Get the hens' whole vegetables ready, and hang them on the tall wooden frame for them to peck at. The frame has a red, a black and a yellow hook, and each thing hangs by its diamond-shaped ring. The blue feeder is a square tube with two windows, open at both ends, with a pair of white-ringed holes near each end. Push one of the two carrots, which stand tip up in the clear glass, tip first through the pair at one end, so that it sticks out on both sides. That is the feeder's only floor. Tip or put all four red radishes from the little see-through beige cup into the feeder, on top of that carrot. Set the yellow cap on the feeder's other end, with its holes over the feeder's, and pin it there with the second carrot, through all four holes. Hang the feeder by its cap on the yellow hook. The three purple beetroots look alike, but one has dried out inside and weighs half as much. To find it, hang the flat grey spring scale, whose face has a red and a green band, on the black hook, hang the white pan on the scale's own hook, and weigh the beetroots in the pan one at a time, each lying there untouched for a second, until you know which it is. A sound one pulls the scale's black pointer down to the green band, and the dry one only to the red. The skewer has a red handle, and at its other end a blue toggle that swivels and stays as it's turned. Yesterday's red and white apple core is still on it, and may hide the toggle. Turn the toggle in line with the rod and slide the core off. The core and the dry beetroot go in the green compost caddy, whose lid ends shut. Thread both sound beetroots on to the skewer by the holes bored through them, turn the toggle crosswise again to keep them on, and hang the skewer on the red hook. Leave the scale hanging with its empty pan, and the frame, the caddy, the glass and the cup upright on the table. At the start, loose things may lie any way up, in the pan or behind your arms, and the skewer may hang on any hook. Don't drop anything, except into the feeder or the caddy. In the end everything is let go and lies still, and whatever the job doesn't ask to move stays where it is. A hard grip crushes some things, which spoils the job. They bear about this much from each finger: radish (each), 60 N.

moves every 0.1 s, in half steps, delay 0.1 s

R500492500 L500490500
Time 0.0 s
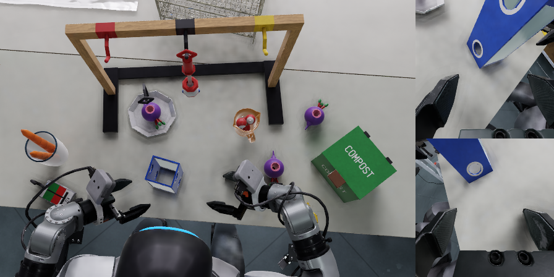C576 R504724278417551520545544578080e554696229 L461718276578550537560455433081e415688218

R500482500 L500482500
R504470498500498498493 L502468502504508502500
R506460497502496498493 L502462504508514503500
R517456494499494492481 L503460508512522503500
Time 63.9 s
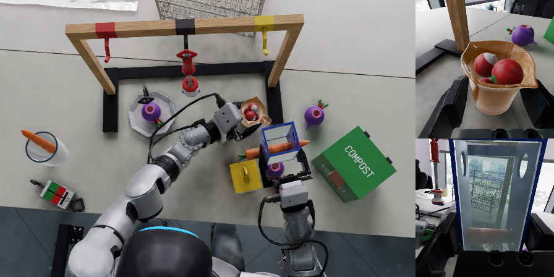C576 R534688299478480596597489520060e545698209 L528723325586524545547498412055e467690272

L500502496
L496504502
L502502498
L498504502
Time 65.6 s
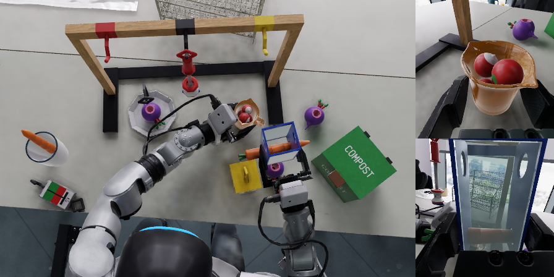C576 R534688299478480596597489520060e545698209 L524722323584529545547499412055e455692273

R498502498498498500490 L511398487523512488490
R494506499496494500490 L513392493527514487490
R490508497492488501490 L515386505533516489490
R488510497488486501490 L517378510537518488490
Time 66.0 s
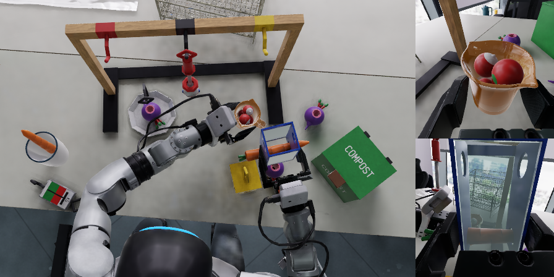C576 R533689299476482595597489522060e546697209 L524712321587524542541508409055e448689275

R492510497488488501490 L517392512533516491490
R488508497486484501490 L519392512531518491490
R486510497482480502490 L520386516533520491490
R488510497482482502490 L514394519531518491490
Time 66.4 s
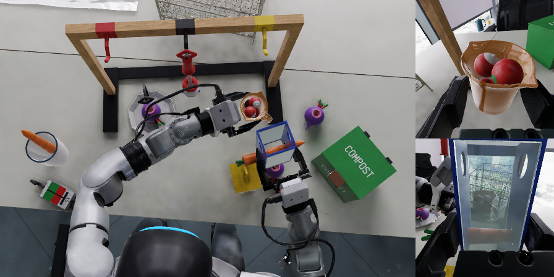C576 R531691298467489594594491532060e549695209 L527699322592519535530522407055e448684279

R492506499480484502490 L511398511531518491490
R494504499480484502490 L512402501529518493490
R494504499480486502490 L512402499529518491490
R496500500488492503490 L508422501521512490490
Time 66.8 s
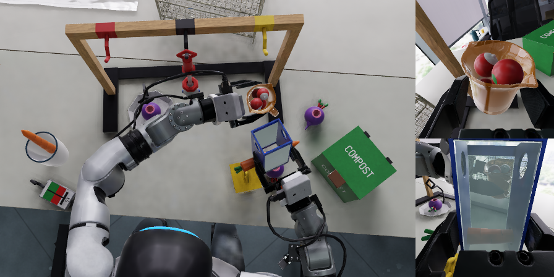C576 R530693297458501591590495542060e554691210 L529688322595516526519535408055e450678282

R498498500490494503490 L506432499519510490490
R500498502492494503490 L508432495519510490490
R500498502492494501490 L507428493519512490490
R500496502494494503490 L506434495517508490490
